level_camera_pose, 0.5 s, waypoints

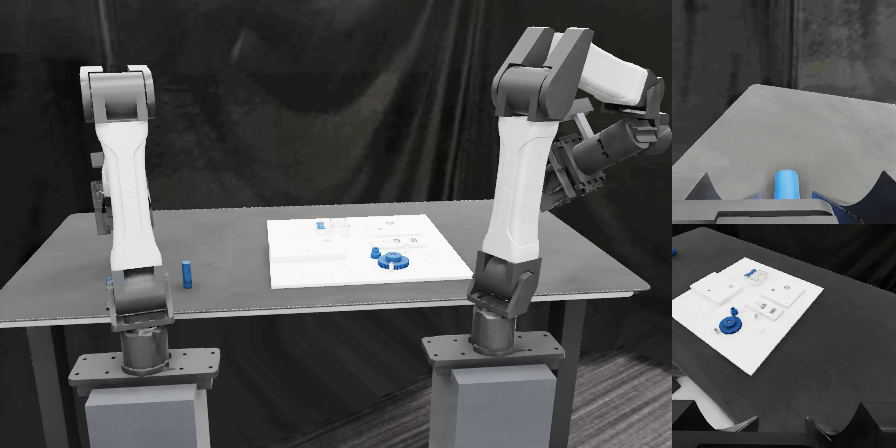R 387 339 1127, -53 58 62, 76 -1 65, 48. L -424 428 1252, -35 32 88, 93 -1 37, 53. Camera 496, 0 32 95, 100 0 0
R597585532447558562576499565048 L394607563465532588593499537053

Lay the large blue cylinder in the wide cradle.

R597585532447558562576500565048 L395609562467535588594501535053
